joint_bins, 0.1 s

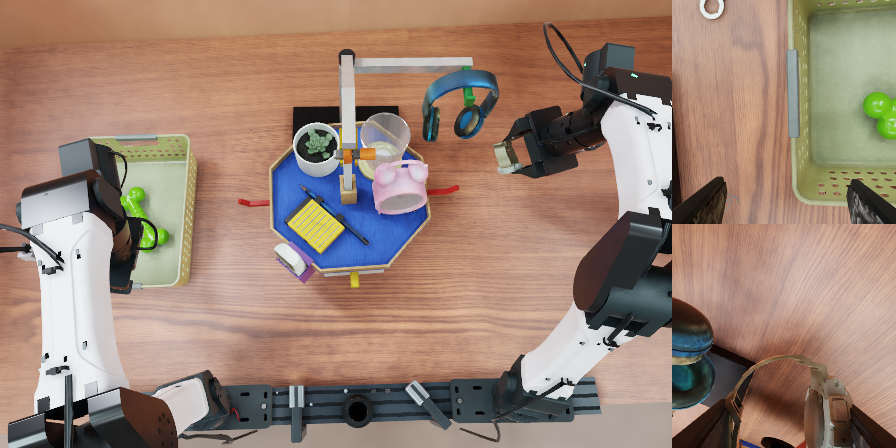R joints -13 114 98 -70 -24 59, 398 -274 145, 16 38 -91, -92 -27 -27, 52. L joints 16 81 73 -82 -19 -70, 205 368 187, -9 31 -95, 99 -5 -11, 57. Camera 33 31 895, 32 0 -95, -2 -100 -1

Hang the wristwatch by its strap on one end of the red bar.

128 124 123 123 124 135 33 141 127 124 132 129 129 159
